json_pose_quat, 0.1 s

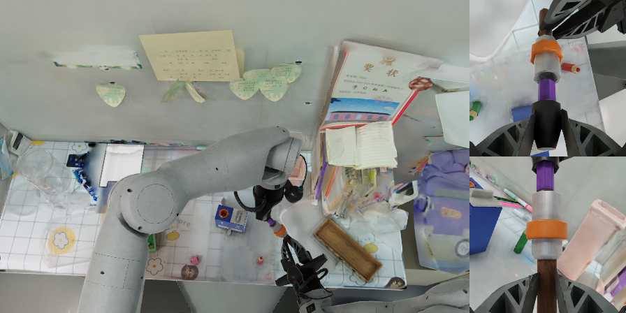R 324 -155 105, 91 32 -26, 41 -78 47, 15. L 370 -89 176, -28 4 -96, -92 29 28, 23. Camera 66 -32 1227, 41 2 -91, 4 -100 -1
{"right": {"position": [0.324, -0.155, 0.105], "rotation": [0.050, 0.724, 0.327, 0.605], "gripper": 0.015}, "left": {"position": [0.370, -0.089, 0.176], "rotation": [0.102, 0.589, -0.796, -0.101], "gripper": 0.023}}

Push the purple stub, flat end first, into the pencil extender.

{"right": {"gripper": 0.000}, "left": {"position": [0.368, -0.092, 0.174], "rotation": [0.098, 0.593, -0.793, -0.101], "gripper": 0.009}}
